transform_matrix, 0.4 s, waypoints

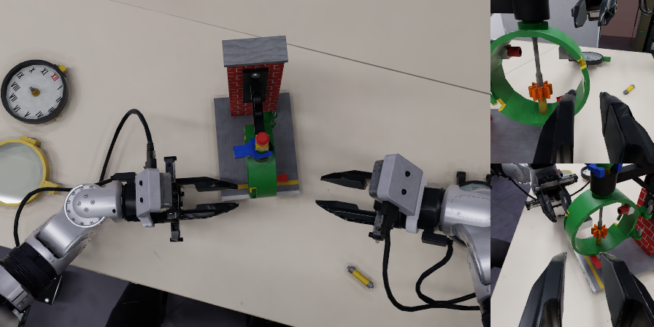R 270 -108 145, 5 93 -36, 99 -9 -10, 27. L 250 11 101, 24 -97 1, -97 -24 0, 18. Camera 142 -30 848, 20 4 -98, 18 -98 0
right matrix: 0.127 0.991 0.051 0.270 0.354 -0.093 0.931 -0.108 0.927 -0.100 -0.362 0.145; gripper: 0.027
left matrix: -0.002 -0.970 0.243 0.250 0.010 -0.243 -0.970 0.011 1.000 0.001 0.010 0.101; gripper: 0.018

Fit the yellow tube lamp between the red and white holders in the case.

right matrix: 0.357 0.918 0.173 0.200 0.739 -0.391 0.549 -0.171 0.572 -0.068 -0.818 0.075; gripper: 0.028
left matrix: 0.002 -0.972 0.236 0.249 0.010 -0.236 -0.972 0.008 1.000 0.005 0.010 0.099
